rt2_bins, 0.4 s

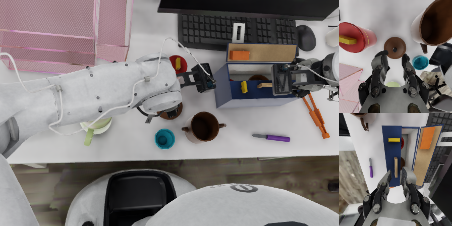R 383 -285 175, 12 27 -96, 99 5 14, 26. L 350 -12 74, 9 -35 -93, -97 -26 0, 34. Camera 151 189 851, 20 -24 -95, -4 -97 24

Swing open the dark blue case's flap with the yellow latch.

0 127 132 100 128 128 128 201 123 159 152 136 131 127 152
